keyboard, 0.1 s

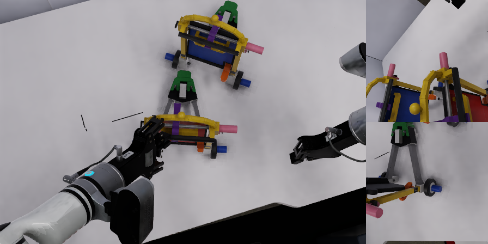R 200 793 147, -54 82 -18, 84 55 0, 0. L -35 760 171, 53 62 58, -3 70 -71, 8. Camera 978, 0 97 26, 100 0 0

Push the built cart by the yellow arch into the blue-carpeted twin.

L> a1 w2 e2 x8
